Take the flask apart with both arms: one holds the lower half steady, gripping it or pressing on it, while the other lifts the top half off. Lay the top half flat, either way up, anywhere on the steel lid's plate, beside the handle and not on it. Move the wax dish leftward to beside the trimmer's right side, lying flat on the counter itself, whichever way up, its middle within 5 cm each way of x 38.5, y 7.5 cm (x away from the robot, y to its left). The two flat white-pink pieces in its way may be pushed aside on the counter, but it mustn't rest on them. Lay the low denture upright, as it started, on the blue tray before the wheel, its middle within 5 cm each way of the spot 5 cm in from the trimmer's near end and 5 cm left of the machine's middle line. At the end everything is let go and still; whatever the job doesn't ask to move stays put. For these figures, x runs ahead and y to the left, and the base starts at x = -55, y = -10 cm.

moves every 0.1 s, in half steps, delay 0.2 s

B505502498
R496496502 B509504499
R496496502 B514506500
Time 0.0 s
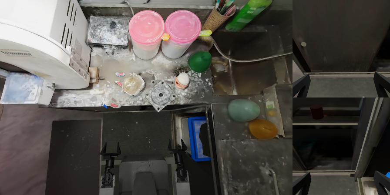C581 R567725204500535594600499500090e562716046 L444725202500534594600500500089e448716043 E500524

R498496502 B517507500
B518508500
B518508500
B518508500
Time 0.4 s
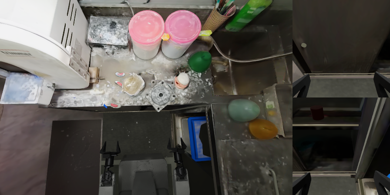C581 R566725207500535594600499500090e561716048 L443725204500534594600500500089e447716045 E500524

B518508500
B518508500
B519508500
B519508500
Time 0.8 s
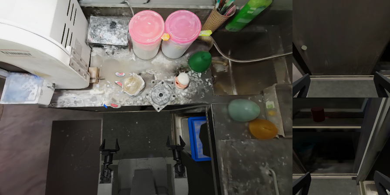C581 R564725211500535594600499500090e559716053 L441725209500534594600500500089e445716049 E500524

B519508500
B518508500
B518508500
B518508500
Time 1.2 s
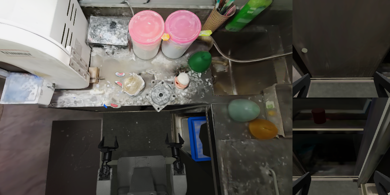C581 R562725216500535594600499500090e557716057 L439725213500534594600500500089e443716054 E500524

B518508500
B518508500
B518508500
B518508500
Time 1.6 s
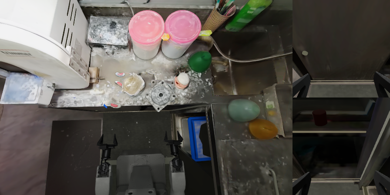C581 R560725220500535594600499500090e555716061 L437725218500534594600500500089e442716058 E500524

B519508500
B519508500
B519508500
B519508500
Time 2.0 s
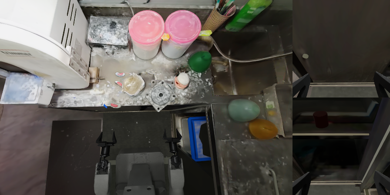C581 R558725225500535593600499500090e553716066 L435725222500534594600500500089e440716063 E500524

B518508500
B518508500
B518508500
B518508500
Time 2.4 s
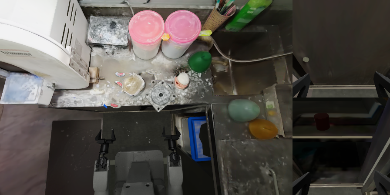C581 R556725229500535593600499500090e551716070 L433725227500534594600500500089e438716067 E500524

B518508500
B518508500
B518508500
B519508500
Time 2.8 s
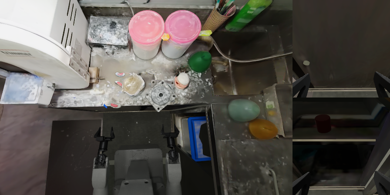C581 R554725234500536593600499500090e549716075 L431725231500534594600500500089e436716072 E500524

B519508500
B519508500
B518508500
B518508500
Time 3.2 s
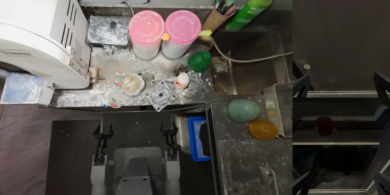C581 R552725238500536593600499500090e547716079 L429725236500534594600500500089e434716076 E500524

B518508500
B518508500
B518508500
B514506500
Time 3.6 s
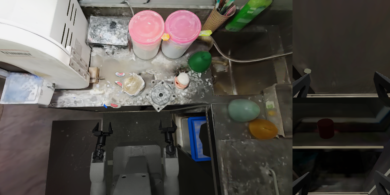C581 R550725243500536593600499500090e545716084 L427725240500534594600500500089e432716081 E500524

B509504500
B505502500
hold
hold
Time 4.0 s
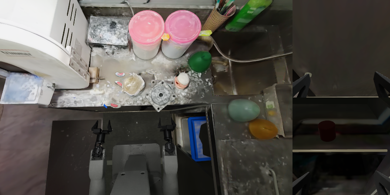C581 R549725246500536593600499500090e544716087 L426725243500534594600500500089e430716084 E500526

hold
E460617
E460617
E480574
E499515
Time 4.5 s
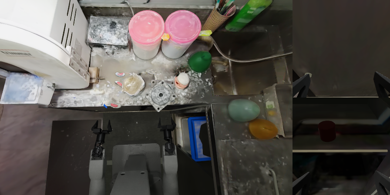C581 R549725246500536593600499500090e544716087 L426725244500534594600500500089e430716084 E496535

hold
hold
R501494496504500498500 L508470501496502501500
R503488494508500497500 L514442502492502501500
R503484494512500497500 L519418506494504501500
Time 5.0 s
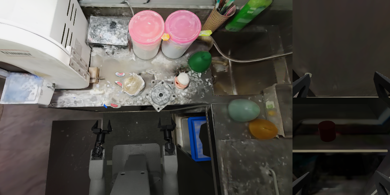C581 R549725246500535594600499500090e544716087 L426725243500536593600500500089e430716085 E492548

R503486492509500495500 L521414507494504501500
R503486494509500495500 L517426506492504501500
R503480494511500493500 L517424506492504501500
R501476492511498493500 L517420506492504501500
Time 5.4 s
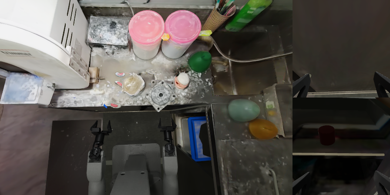C581 R549722245501529596600497500090e544715085 L429713244503543590600499497089e430718090 E492548

R501474492511498493500 L517420506494504501500e398510557
R499462492511498489500 L517418506494504501500e236476594
R497448492510498485500 L518414500489508505500e173450628
R491438491510498485500 L518402496483508508500e169432659
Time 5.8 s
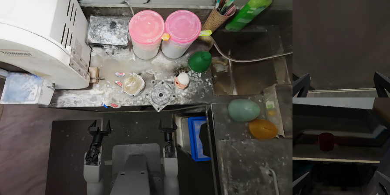C581 R550717244501522597600491500090e546714083 L433699245504546589600498496089e426721099 E492548

R487438494510498485500 L523388493479510507500e170412695
R483442494508496485493 L523376489475512509494e209392690
R483442494506496485493 L520370485475514511494e242370674
R491458495503498492500 L516392482471510514500e290364639
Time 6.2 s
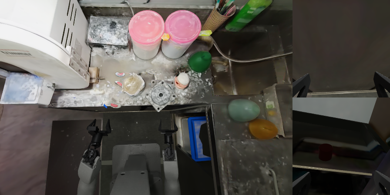C581 R547706243502515599598481501088e549712082 L434692247506546588600495496088e404718107 E492548

R487454496503500492500 L512398480476514515495e320360620
R494466497501500494500 L508430483474510515495e370376585
R486456498503498492500 L504432485481510512500e397384565
R494468499501500494500 L503450492485504512500e444406533
